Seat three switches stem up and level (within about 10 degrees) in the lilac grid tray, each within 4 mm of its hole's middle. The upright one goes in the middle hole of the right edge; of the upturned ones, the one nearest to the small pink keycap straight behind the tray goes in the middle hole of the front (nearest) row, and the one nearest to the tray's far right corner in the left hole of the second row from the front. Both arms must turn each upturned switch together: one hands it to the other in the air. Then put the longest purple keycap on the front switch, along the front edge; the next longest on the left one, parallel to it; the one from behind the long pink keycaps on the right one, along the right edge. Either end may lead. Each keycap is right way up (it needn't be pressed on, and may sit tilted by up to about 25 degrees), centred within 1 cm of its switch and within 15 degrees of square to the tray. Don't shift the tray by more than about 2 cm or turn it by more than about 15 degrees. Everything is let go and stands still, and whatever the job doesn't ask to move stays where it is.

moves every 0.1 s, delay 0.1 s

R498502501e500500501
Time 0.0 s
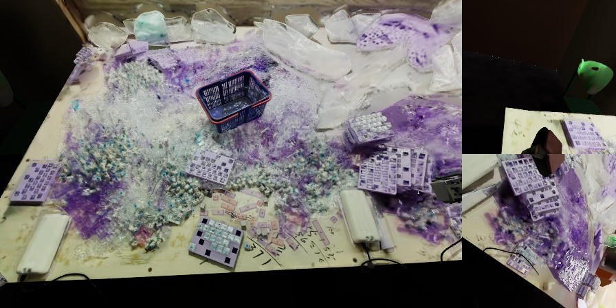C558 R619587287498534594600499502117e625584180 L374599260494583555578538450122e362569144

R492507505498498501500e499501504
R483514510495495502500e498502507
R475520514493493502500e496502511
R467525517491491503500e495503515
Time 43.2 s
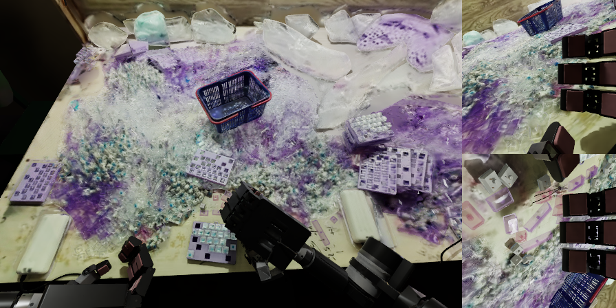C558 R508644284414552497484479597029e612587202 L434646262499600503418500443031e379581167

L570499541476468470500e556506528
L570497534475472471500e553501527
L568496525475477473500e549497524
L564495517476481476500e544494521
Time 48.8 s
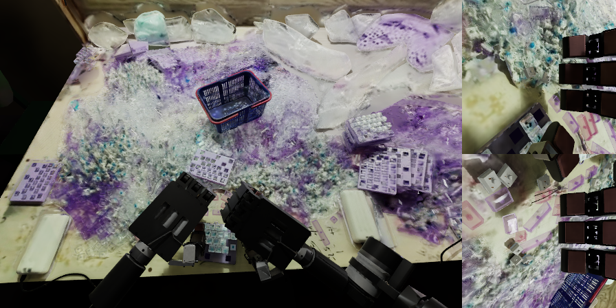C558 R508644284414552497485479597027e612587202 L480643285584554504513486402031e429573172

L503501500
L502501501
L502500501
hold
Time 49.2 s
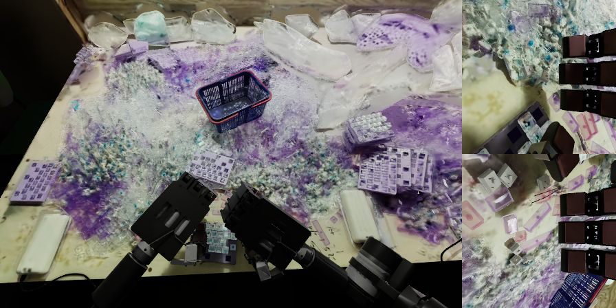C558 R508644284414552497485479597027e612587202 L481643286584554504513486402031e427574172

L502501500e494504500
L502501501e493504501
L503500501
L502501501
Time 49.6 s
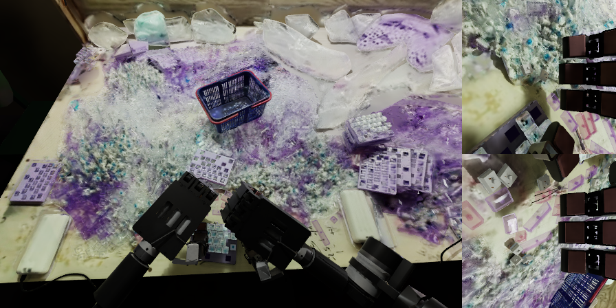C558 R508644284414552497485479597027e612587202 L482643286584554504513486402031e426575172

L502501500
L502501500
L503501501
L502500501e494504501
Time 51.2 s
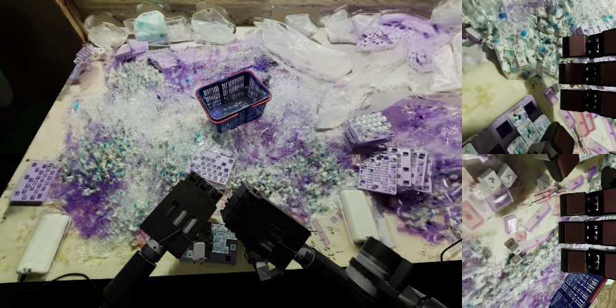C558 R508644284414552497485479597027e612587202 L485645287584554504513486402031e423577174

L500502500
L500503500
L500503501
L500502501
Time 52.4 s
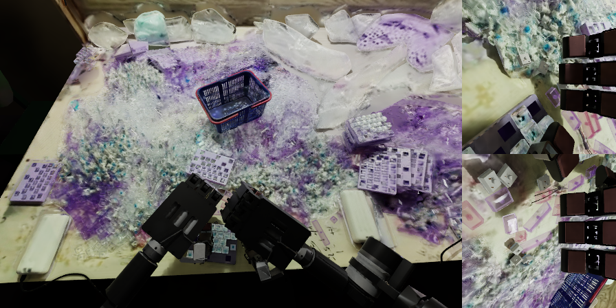C558 R508644284414552497485479597027e612587202 L485647287584554504513486402031e423577176

L501501500
L500502500
hold
L500501500
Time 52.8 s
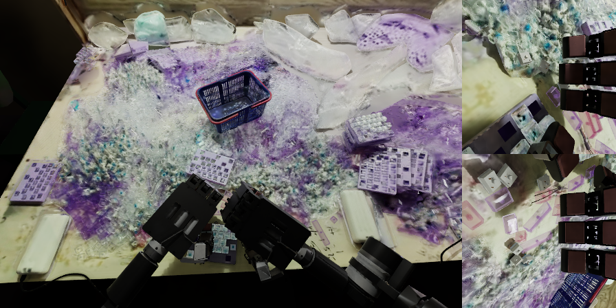C558 R508644284414552497485479597027e612587202 L485648287584554504513486402031e424577176

L500502500
hold
hold
hold
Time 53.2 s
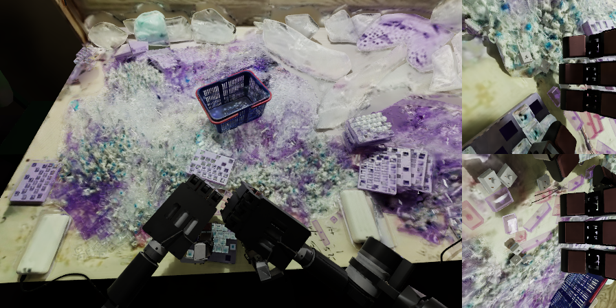C558 R508644284414552497485479597027e612587202 L485648287584554504513486402031e424577176

L500499500
L500498500
hold
hold
hold
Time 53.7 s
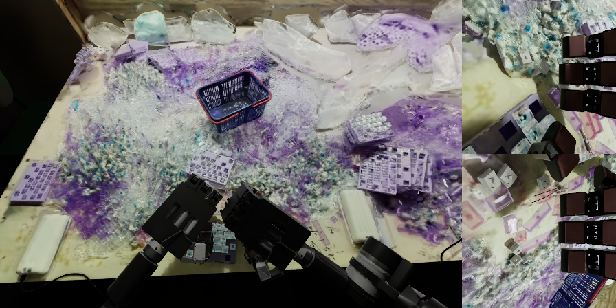C558 R508644284414552497485479597027e612587202 L485648287584554504513486402031e424577176

L501500499
L501501499
L501502500
hold
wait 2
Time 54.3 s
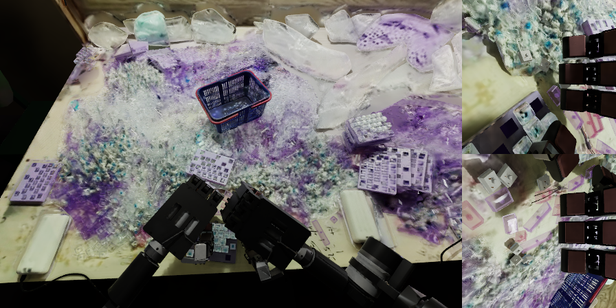C558 R508644284414552497485479597027e612587202 L485649287584554504513486402031e424577176

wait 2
L500497500
L499494500
L491483498
L483474497
L488485497
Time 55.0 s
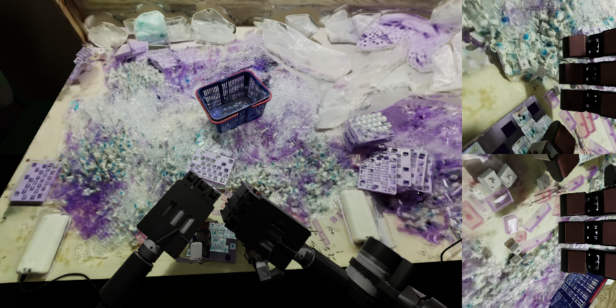C558 R508644284414552497485479597027e612587202 L482643286584553504513486402031e422577173

L497497499
hold
hold
L499494500501500499500e498500498
L497476499503501495500e491501492
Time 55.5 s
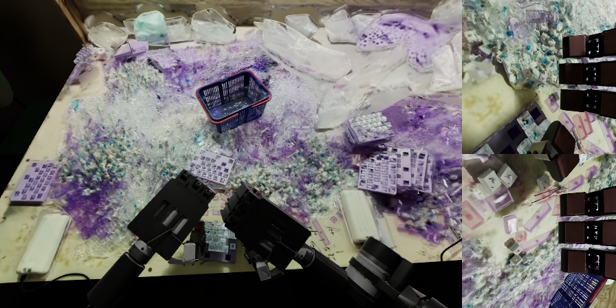C558 R508644284414552497485479597027e612587202 L480640286584554504513486402031e419577169

L496454496506502491500e484501485
L497437491508504488500e479500479
L500427481508507486500e475499476
L501423473508508486500e474498475
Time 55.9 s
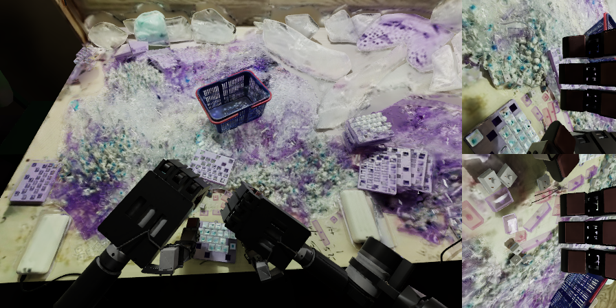C558 R508644284414552497485479597027e612587202 L480617283592539504506494400031e413577163

L503428468507509487500e476496477
L504442470505508490500e481496482
L502465481503505495500e488497489
L501488493e496499496
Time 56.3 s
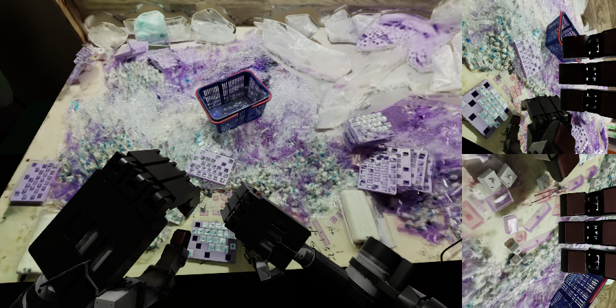C558 R508644284414552497485479597027e612587202 L482589271597522495494503400031e404576154

hold
hold
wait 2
R501501500
R502501500
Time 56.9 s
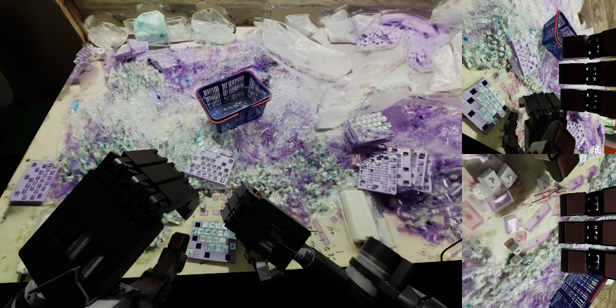C558 R508644284414552497484479597027e612587202 L482587270597521494493504400031e403576153

R502501501
R502502501
R502502500
R501502500
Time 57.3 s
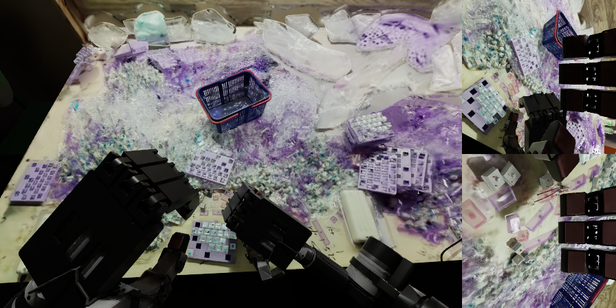C558 R509645284414552497484479597027e612587202 L482587270597521494493504400031e403576153

R500502500
R500502500
R500503500
R500503500
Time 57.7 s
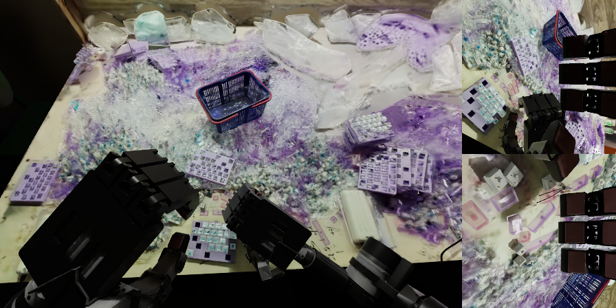C558 R509646284414552497484479597027e612587203 L482587270597521494493504400031e403576153

R500502500
R500502501
R500502501
R500502500
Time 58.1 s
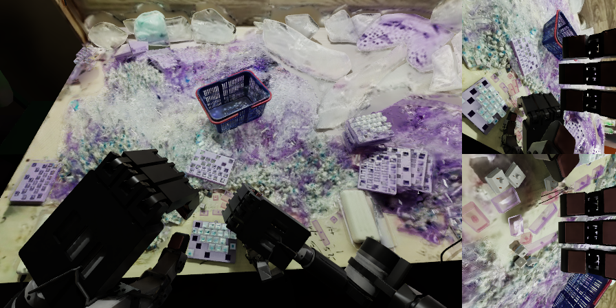C558 R509647284414552497484479597027e611587203 L482587270597521494493504400031e403576153

R500502500
hold
R501502500
R501502500
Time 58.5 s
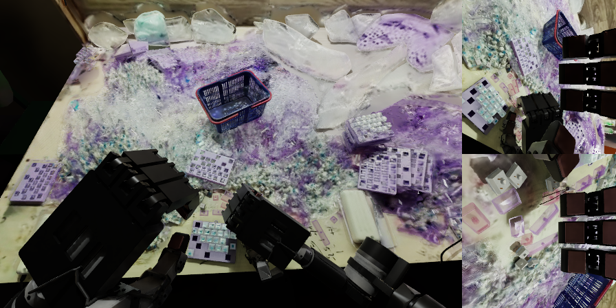C558 R509648284414552497484479597027e610587204 L482587270597521494493504400031e403576153

R500502500
R500502500
R500503500
R500503500
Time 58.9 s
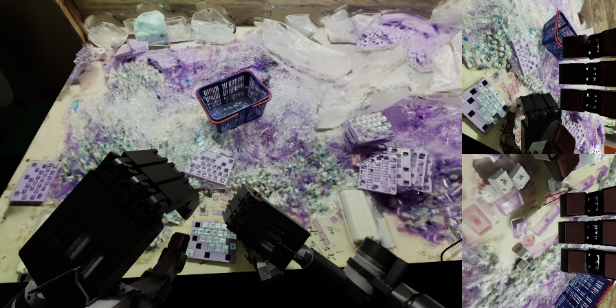C558 R509649284414552497484479597027e610586204 L482587270597521494493504400031e403576153

R500502500
R500502501
R500502501
R499501500
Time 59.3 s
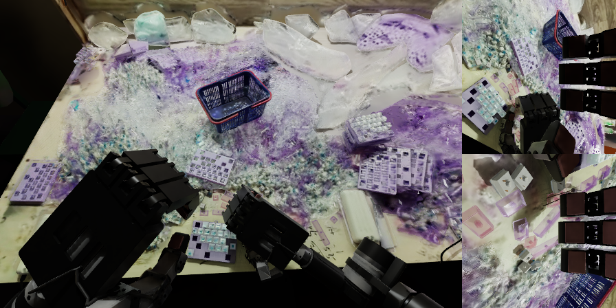C558 R509650285414552497484479597027e609586205 L482587270597521494493504400031e403576153

hold
R498500500
R498500500
R499500499
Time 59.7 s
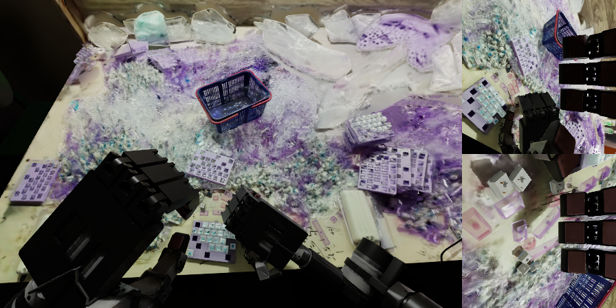C558 R508650284414552497484479597027e608586205 L482587270597521494493504400031e403576153

R500501500
hold
hold
hold
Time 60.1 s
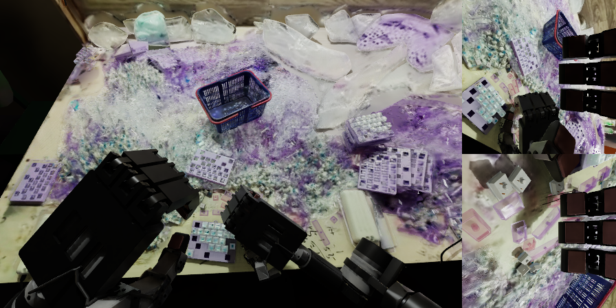C558 R508650284414552497484479597027e607586205 L482587270597521494493504400031e403576153

hold
hold
R501501500
R500502500
R500501500
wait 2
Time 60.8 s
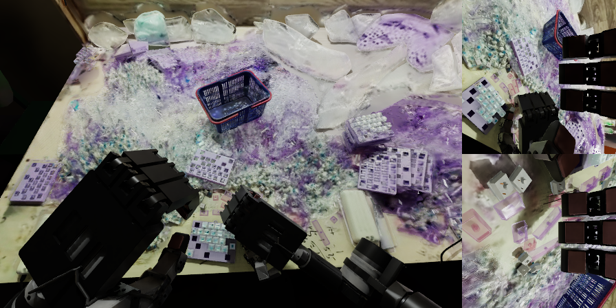C558 R508650284414552497484479597027e607586205 L482587270597521494493504400031e403576153

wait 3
R500500501
R500500501500501500488
R500500500500501500488
hold
hold
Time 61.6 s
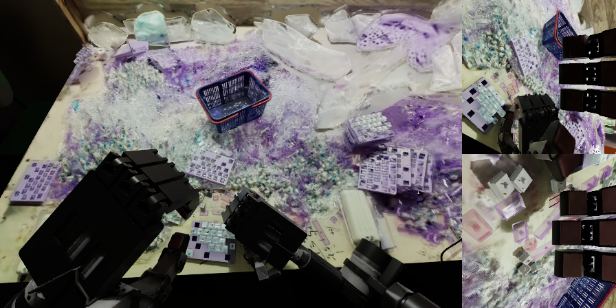C558 R508650285414552498485479597015e607586205 L482587270597521494493504400031e403576153

hold
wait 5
R500498500
R501497500
R503498498
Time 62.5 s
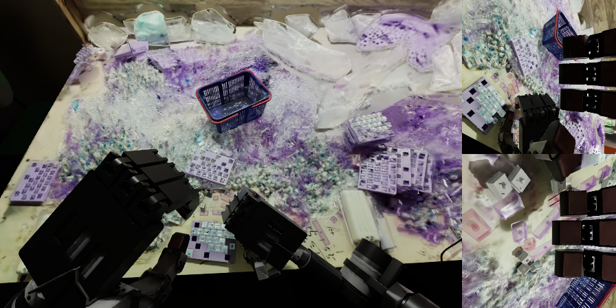C558 R508650285414552498485479597015e607586205 L482587270597521494493504400031e403576153

R504499496
R503500497
R501500497
R500500496
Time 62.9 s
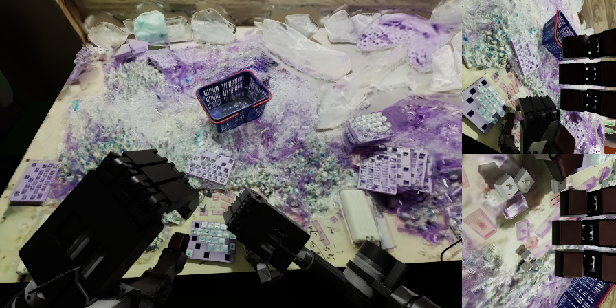C558 R510649283414552498485479597015e609587203 L482587270597521494493504400031e403576153

R500501496
R501500496
R501500496
R500501497
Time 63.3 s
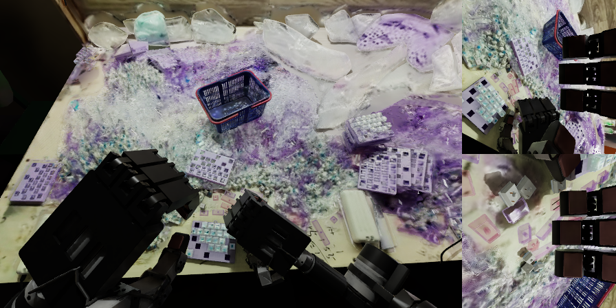C558 R510649282414552498485480597015e610587202 L482587270597521494493504400031e403576153

R500500497
R500500497
R500500498
R500500498
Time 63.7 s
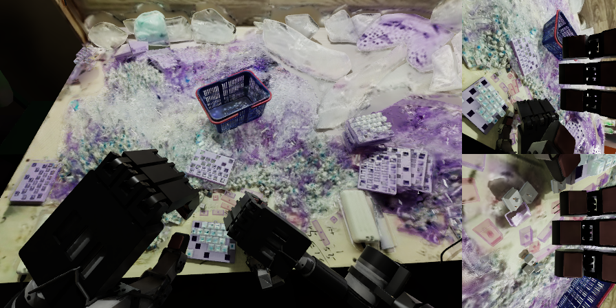C558 R510649281414552498485480597015e610587201 L482587270597521494493504400031e403576153

R501500497
R501500497
R500501498
R500500498
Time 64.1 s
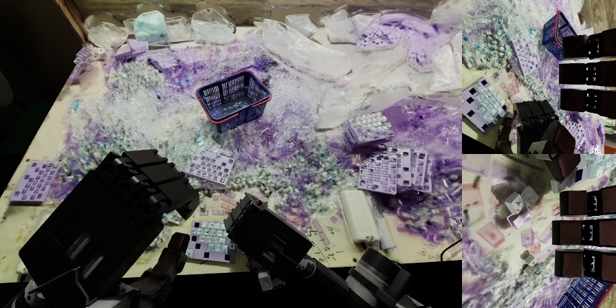C558 R510649280414552498485480597015e610587200 L482587270597521494493504400031e403576153

R500500498
R500500498
R500501499
R500502500
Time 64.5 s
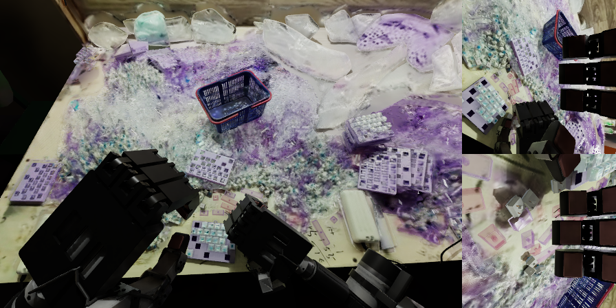C558 R510649279414552498485480597015e610587199 L482587270597521494493504400031e403576153

R500503500
hold
hold
hold
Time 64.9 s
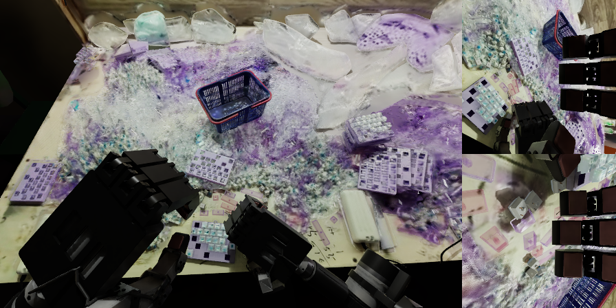C558 R510650279414552498485480597015e610587200 L482587270597521494493504400031e403576153

hold
R500500500500500500516
R500500500500500500516
hold
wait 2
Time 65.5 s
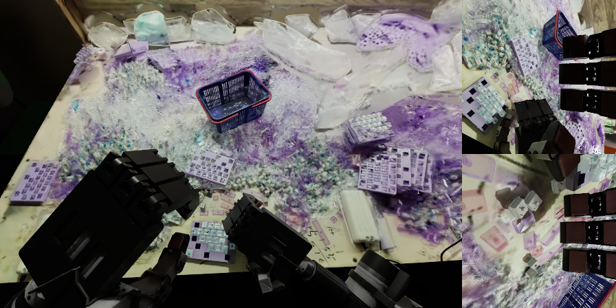C558 R510650279414552498485479597030e610587200 L482587270597521494493504400031e403576153

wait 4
R501499499
R501499499
R500494499
R500488500
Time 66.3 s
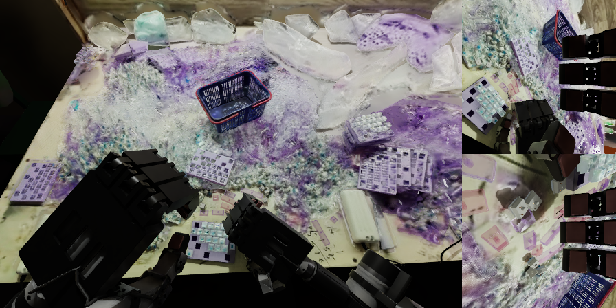C558 R510649278414552498485480597030e611587199 L482587270597521494493504400031e403576153

R501486500
R500486499
R500493499500500500518
R501499500500500500518
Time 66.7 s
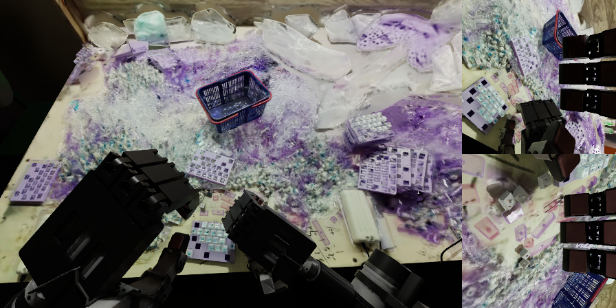C558 R510644278414552498485480597037e614587196 L482587270597521494493504400031e403576153

hold
hold
hold
hold
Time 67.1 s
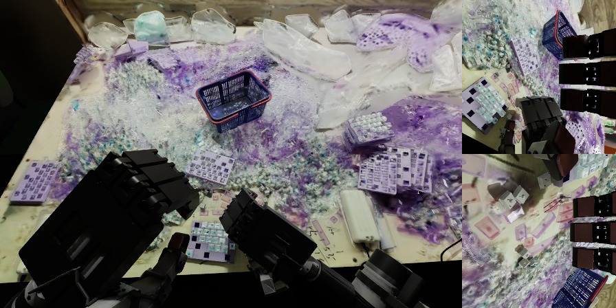C558 R510644278414552498485480597048e615587196 L482587270597521494493504400031e403576153

hold
hold
hold
R500500500500500500486
R500500500500500500486
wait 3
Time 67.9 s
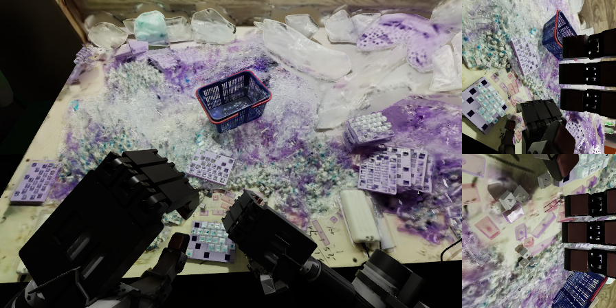C558 R510644278414552498485480597034e614587196 L482587270597521494493504400031e403576153

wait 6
R500501500499504500500
R500501500497508500500
R500501499497507500500
R500501500497507500500
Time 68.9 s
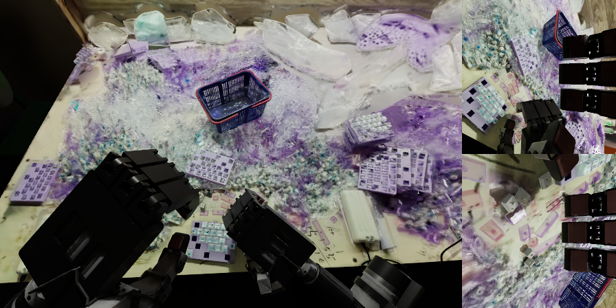C558 R510644279415552503492482598034e612587192 L482587270597521494493504400031e403576153

R500502501496509500500
R500501500497507501500
R499501499497507501500
R500502500496509500500
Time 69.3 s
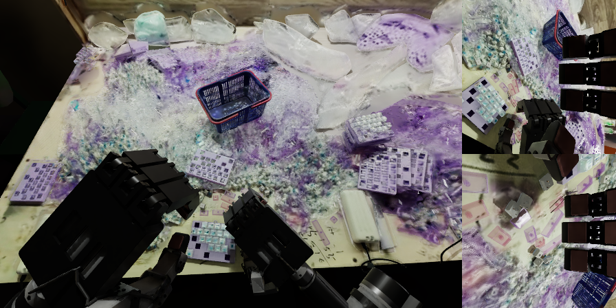C558 R511645279416552511504486599034e608586187 L482587270597521494493504400031e403576153

R500501500497507500500
R499501500
R499502499
R500502500
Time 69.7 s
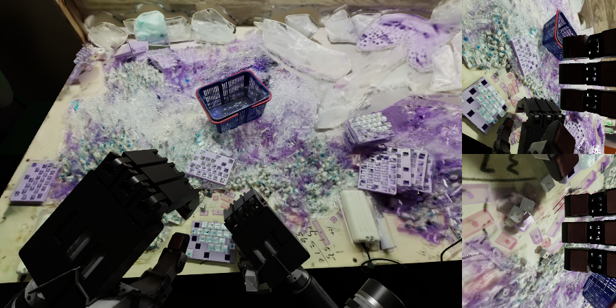C558 R511646279417553516512489599034e603585183 L482587270597521494493504400031e403576153

R500502500
R500502500
R500502500
R500502500
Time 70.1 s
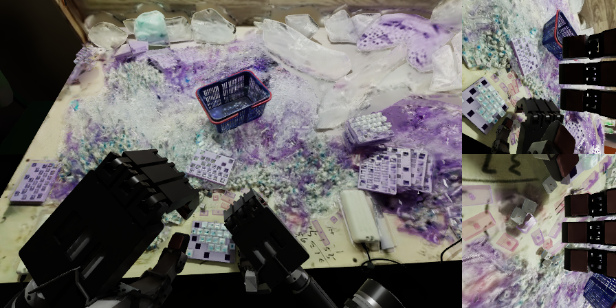C558 R511647279417553516512489599034e603585184 L482587270597521494493504400031e403576153

R500502500
R500502501
R500502501
R500502500
